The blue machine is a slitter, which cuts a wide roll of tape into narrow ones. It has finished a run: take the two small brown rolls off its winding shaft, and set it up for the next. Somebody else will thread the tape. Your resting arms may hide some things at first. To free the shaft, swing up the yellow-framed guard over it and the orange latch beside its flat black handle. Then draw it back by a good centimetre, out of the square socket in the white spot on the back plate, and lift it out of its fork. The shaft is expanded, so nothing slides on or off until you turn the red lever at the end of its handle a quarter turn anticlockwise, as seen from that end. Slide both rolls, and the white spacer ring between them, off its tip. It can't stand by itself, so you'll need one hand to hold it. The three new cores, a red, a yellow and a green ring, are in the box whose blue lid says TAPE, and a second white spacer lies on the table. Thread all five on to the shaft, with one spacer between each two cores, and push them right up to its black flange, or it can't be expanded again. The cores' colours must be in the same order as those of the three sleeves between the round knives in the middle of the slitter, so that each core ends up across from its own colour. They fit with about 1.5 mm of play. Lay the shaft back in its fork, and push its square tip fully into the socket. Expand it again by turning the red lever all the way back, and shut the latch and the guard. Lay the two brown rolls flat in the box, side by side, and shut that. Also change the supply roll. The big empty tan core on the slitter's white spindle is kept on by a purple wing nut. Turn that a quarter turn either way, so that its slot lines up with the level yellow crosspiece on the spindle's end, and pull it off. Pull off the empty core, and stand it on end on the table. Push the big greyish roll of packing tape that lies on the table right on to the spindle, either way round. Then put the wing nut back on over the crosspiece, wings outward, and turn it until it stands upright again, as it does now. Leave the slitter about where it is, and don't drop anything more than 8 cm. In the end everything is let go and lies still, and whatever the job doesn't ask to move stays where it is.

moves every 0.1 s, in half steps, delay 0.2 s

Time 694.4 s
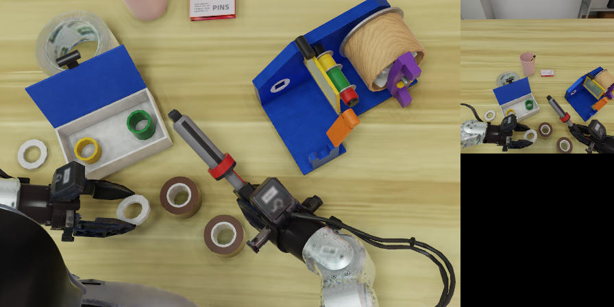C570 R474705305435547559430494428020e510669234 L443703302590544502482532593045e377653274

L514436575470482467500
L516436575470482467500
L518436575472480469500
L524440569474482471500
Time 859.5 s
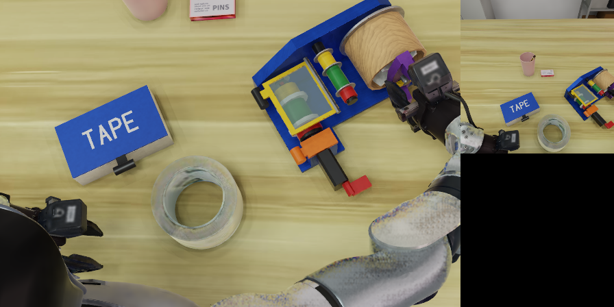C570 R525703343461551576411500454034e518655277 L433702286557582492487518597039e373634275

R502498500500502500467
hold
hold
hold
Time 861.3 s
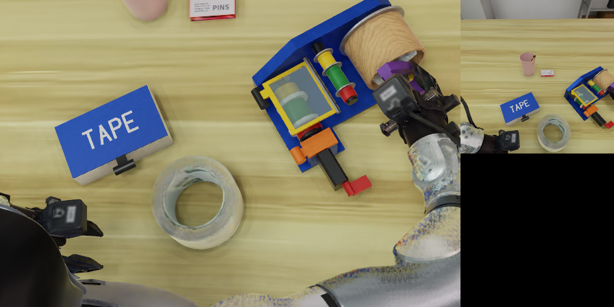C570 R527703344488542590426556463034e524650273 L433702286557582492487518597039e373634275

R500500500520500457490
R500500500520500457490
R500500500522498457490
R500500500520498455490
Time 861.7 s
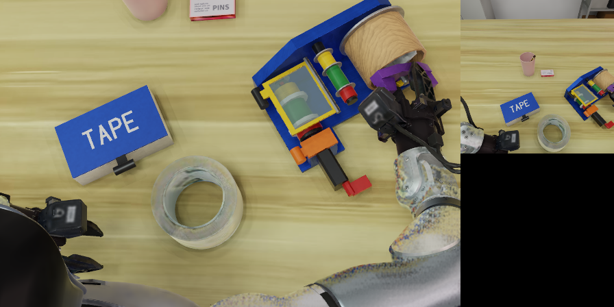C570 R527702344499530595445579474034e523651274 L433702286557582492487518597039e373634275

R500500500520498455490
R500500498520500455490
R500500498520500455490
R500500498520500455490
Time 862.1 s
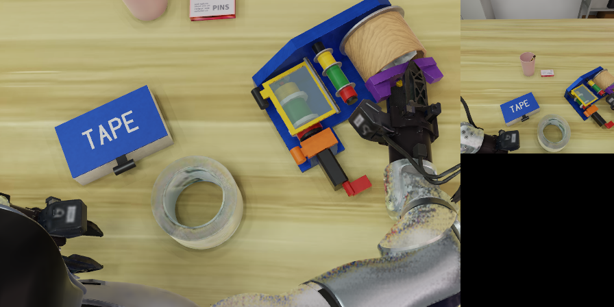C570 R527701344504519598465592484034e521654275 L433702286557582492487518597039e373634275

R500500498520500455490
R500502498518500455490
R502502498510498469490
R502502498503498484490
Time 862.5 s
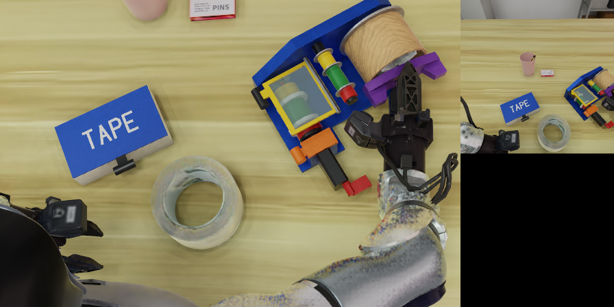C570 R528701344508504600490599497034e517658276 L433702286557582492487518597039e373634275

R498504498
R498504498
R500504498
R498504498
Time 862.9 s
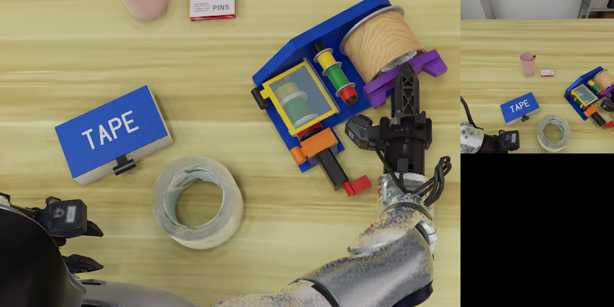C570 R528700344507499600498600501034e515661276 L433702286557582492487518597039e373634275

R498504498
R498504498
R500504498
R500504498
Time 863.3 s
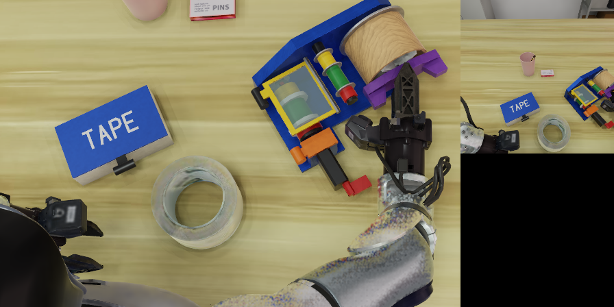C570 R528700344507499600499600501034e515661276 L433702286557582492487518597039e373634275

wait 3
R503502490
R509502482
R511504475
R511504477
R509504480
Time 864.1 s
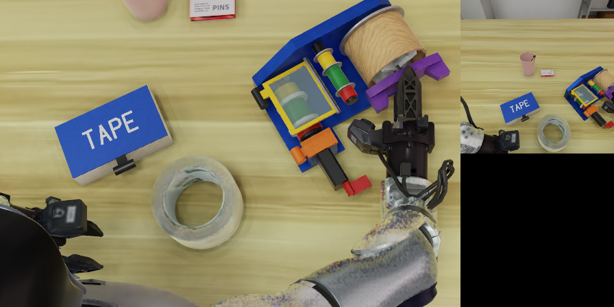C570 R528700342507499600500600501034e516660276 L433702286557582492487518597039e373634275

R505504486
R505504486
R505496488
R507488490
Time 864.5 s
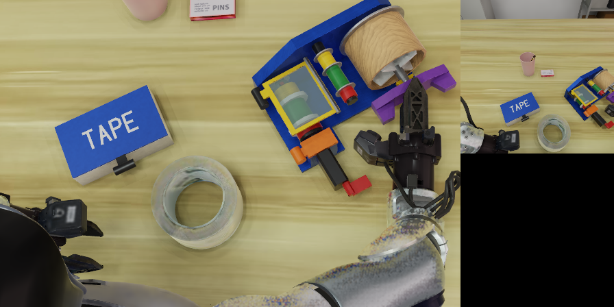C570 R530702339507502600500600498034e517660274 L433702286557582492487518597039e373634275

R508488492
R504490496
R502490500
R502490502
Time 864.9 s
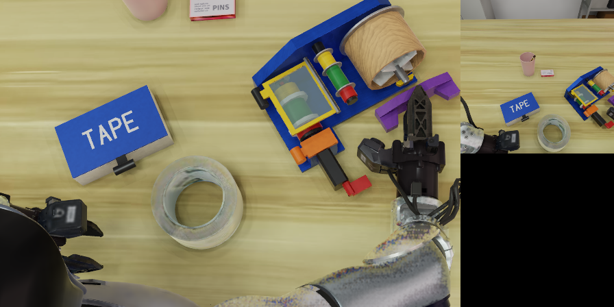C570 R531702337507502600500600498034e518660273 L433702286557582492487518597039e373634275

R502490502
R502488502
R502490502
R500494502
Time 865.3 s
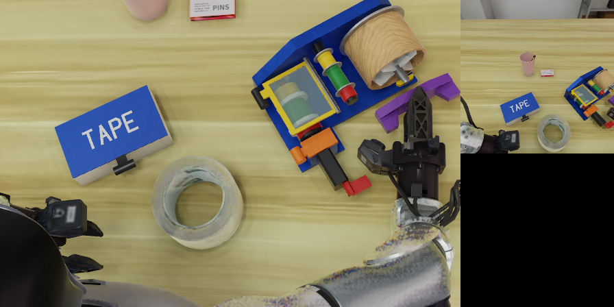C570 R531702336507502600500600498034e518660273 L433702286557582492487518597039e373634275

R500496504
R500496504
R500496502
hold
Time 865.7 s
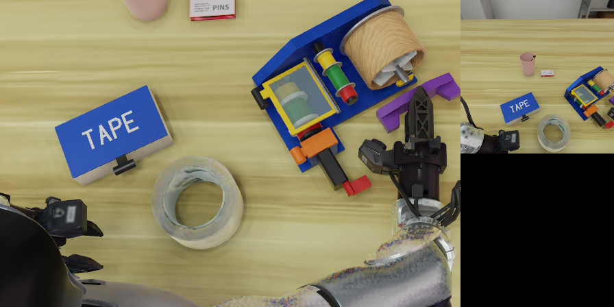C570 R531701336507501600500600499034e518659273 L433702286557582492487518597039e373634275

hold
hold
hold
R511498489488500499490
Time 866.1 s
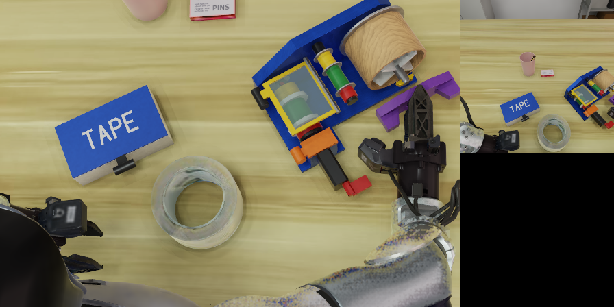C570 R531701337507500600499600500034e519658273 L433702286557582492487518597039e373634275

R521498479474500497490
R520506469460502494490
R508516462454502494490
R504520456454506492490
R500524452454506492490
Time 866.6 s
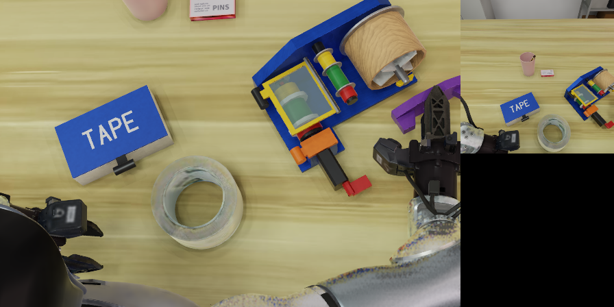C570 R537699333510517598504598483034e525649271 L433702286557582492487518597039e373634275

R497526450451508490490
R495526450451508488490
R493526446453508486490
R491528444453508486490
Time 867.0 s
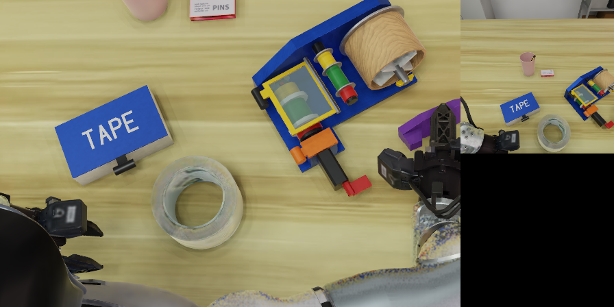C570 R538701327516538591508592460034e528639269 L433702286557582492487518597039e373634275

R489526444453508486490
R489524444453508486490
R489524442453508486490
R487524443455508486490
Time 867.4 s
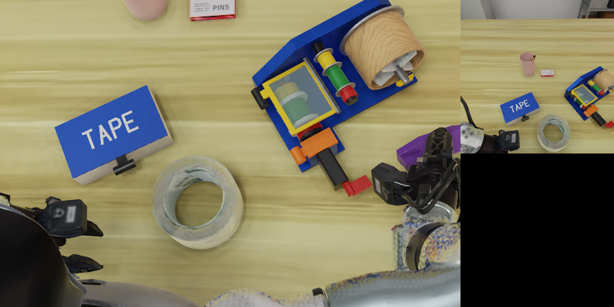C570 R537703319524559577512577438034e529633268 L433702286557582492487518597039e373634275

R485524445455508486490
R483522445453508486490
R477522447453508488490
R477522445453508486490
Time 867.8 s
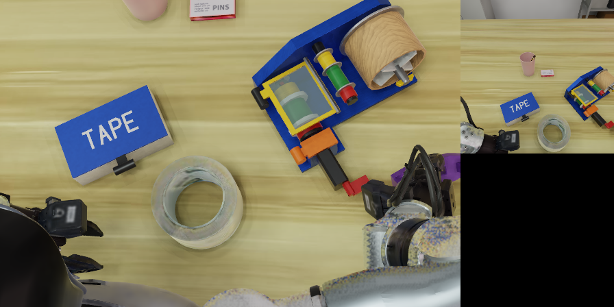C570 R535707309534575557515555418034e528631271 L433702286557582492487518597039e373634275

R473522447453508486490
R473520449453508486490
R474518453455510488490
R474516457457508488490
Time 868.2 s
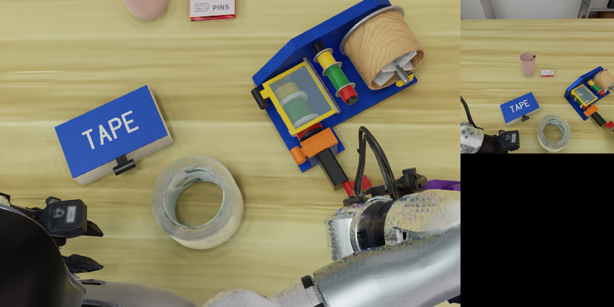C570 R531710303542583537515534407034e525632277 L433702286557582492487518597039e373634275

R476516463463508490490
R480514469467508490490
R485512477476506493490
R489510481482504495490
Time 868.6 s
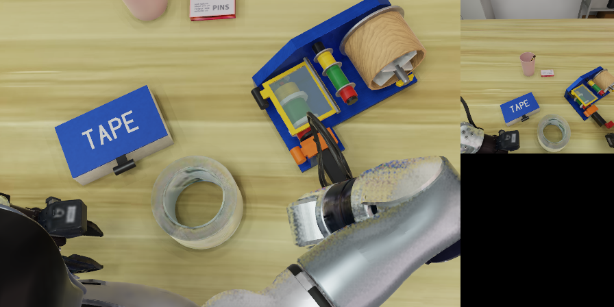C570 R526713296548586514513508401034e520635285 L433702286557582492487518597039e373634275

R495510486490502497490
R496512492494502498490
R498516492
R498518492
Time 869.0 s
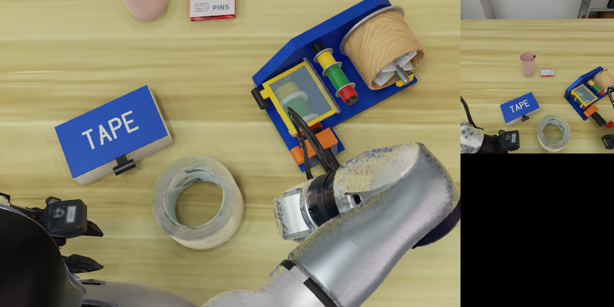C570 R525714295551586508512502401034e517637287 L433702286557582492487518597039e373634275

R496514492
R496514494
R494516496
R494520494
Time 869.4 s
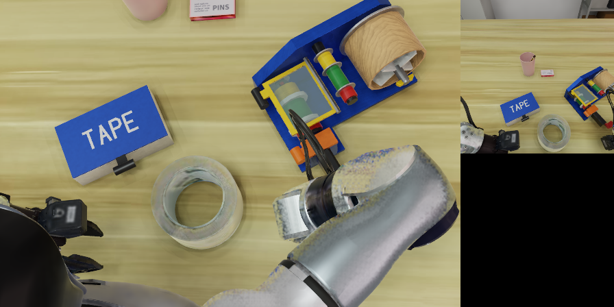C570 R525716294551586506511501401034e517639288 L433702286557582492487518597039e373634275

R496514496
R496508496
R494508494
R494508492
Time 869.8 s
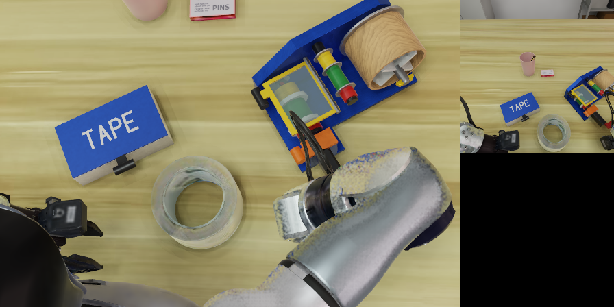C570 R526718294552585506510501401034e516641288 L433702286557582492487518597039e373634275

R492508492
R494508492
R494508492
R494506492
R494506492
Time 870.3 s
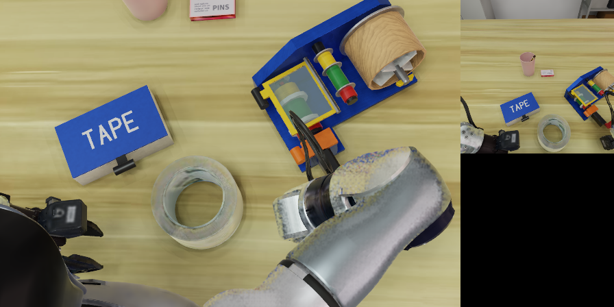C570 R526718294552585506510501401034e516641288 L433702286557582492487518597039e373634275

R494506492
R494506492
R494506492
R494506492
R496506494
R496506494
R496506494
R496504494498498502515
R496502496498498502515
R500500498498500500513
R502498494
R502486494
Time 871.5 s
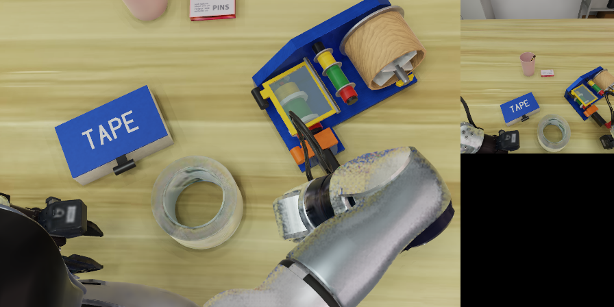C570 R525718295552585508511502401046e516641288 L433702286557582492487518597039e373634275

R500474496
R500466496
R500466492
R500470492
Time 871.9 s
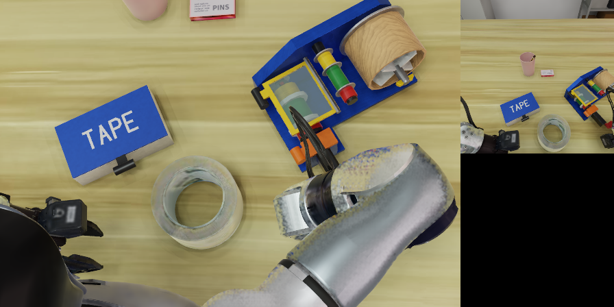C570 R525715295551586507511502401048e517638288 L433702286557582492487518597039e373634275

R500472492
R502478498502500500500
R502484504506498502500
R501490512512498505500
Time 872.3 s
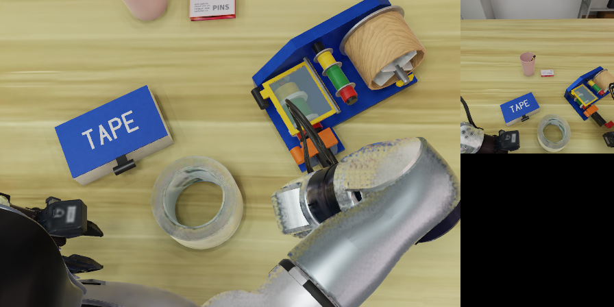C570 R525710295551586507511502401048e518634287 L433702286557582492487518597039e373634275

R499490520516496509500
R496490532525492513500
R492490540529490515500
R494490544535488514500
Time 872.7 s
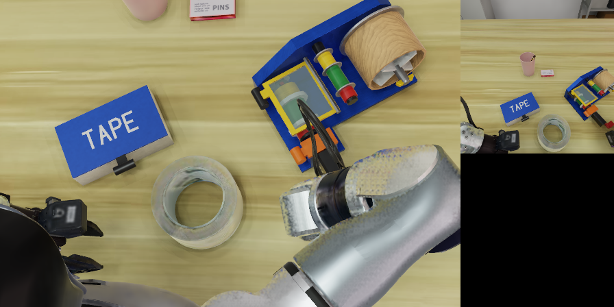C570 R526709297548587514511510401048e520632284 L433702286557582492487518597039e373634275

R494490546537486516500
R494490548541486518500
R495490550541484518500
R498490546541486516500
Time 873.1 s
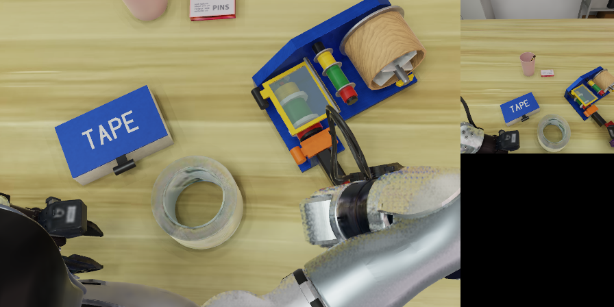C570 R526707305539585535514532406048e524630279 L433702286557582492487518597039e373634275

R501486550545484516500
R502484546543484516500
R501482550545484516500
R500480548545484516500
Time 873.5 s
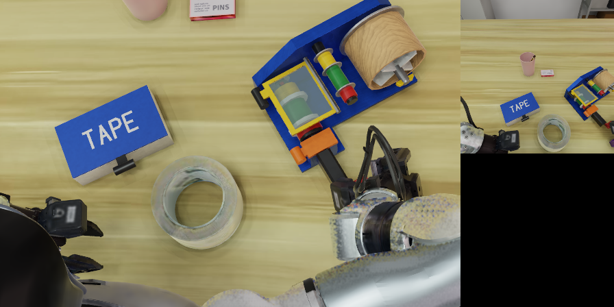C570 R527706312527577557516555418048e527630273 L433702286557582492487518597039e373634275

R502478544545486516500
R504474544545486516500
R504474542545484516500
R504472542545484516500
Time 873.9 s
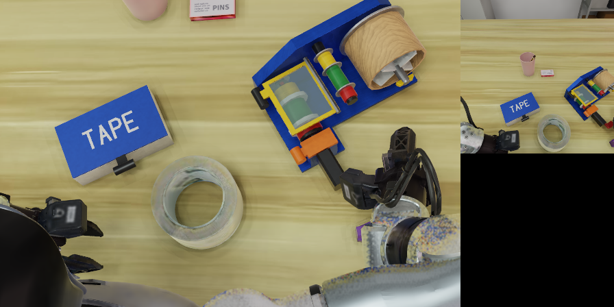C570 R527703319515562577516576437048e528632270 L433702286557582492487518597039e373634275

R502470540543484518500
R502468540543486516500
R502468540543486516500
R502470540543488514500
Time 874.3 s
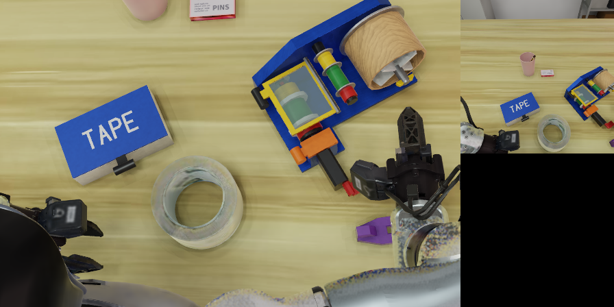C570 R527699326502540591512591460048e528636269 L433702286557582492487518597039e373634275

R504472538539490512500
R506474532530492508500
R505476528524496507500
R505482522518498505500
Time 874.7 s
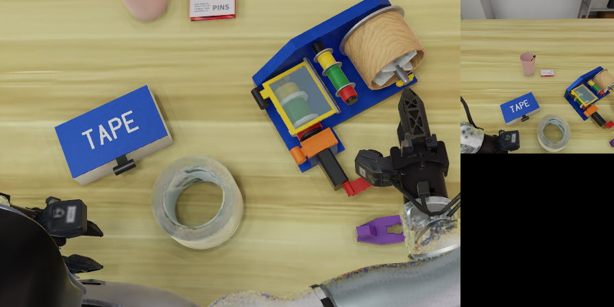C570 R526696332492518598505598482048e527643271 L433702286557582492487518597039e373634275

R503486520516500503500
R505488518514500501500
R505488518514500503500
R507488518514500503500
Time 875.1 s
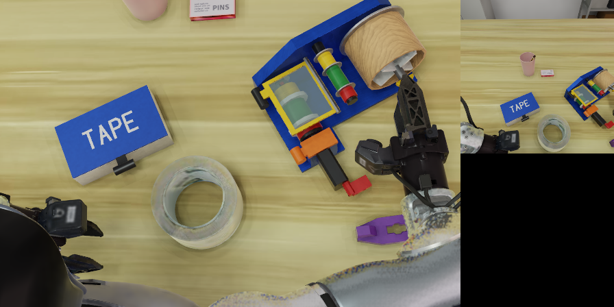C570 R525693336488506599501600494048e525648273 L433702286557582492487518597039e373634275

R509488514510502501500
R510490507506504500500
R510494503
R510494503
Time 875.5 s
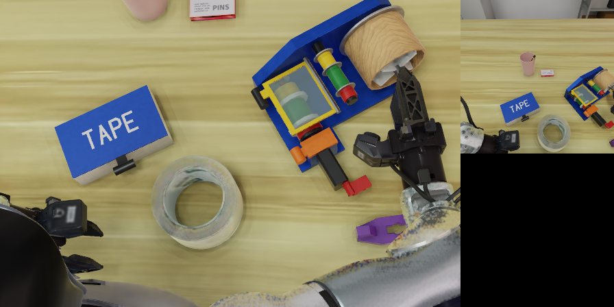C570 R525692338486501599499600499048e523650274 L433702286557582492487518597039e373634275

R510496501
R508496502
R506496502
R504498502
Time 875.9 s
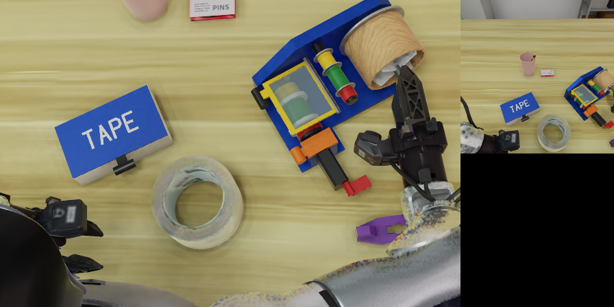C570 R525692338487500599499600500048e523650274 L433702286557582492487518597039e373634275

R504498500
hold
hold
hold
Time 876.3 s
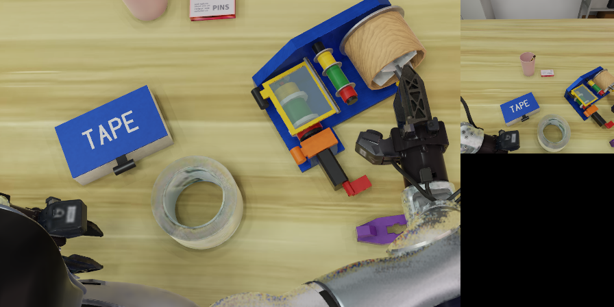C570 R526692338488500599499600500048e523650274 L433702286557582492487518597039e373634275

hold
R500500500500498500469
R500500500500498500469
R500500500500500500482
R496502500
R496502500
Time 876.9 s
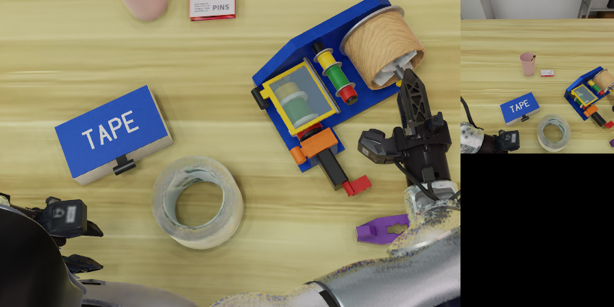C570 R526691339488499599500600501019e523650274 L433702286557582492487518597039e373634275

hold
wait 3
R498498508
R499496516500500498500
R499496524
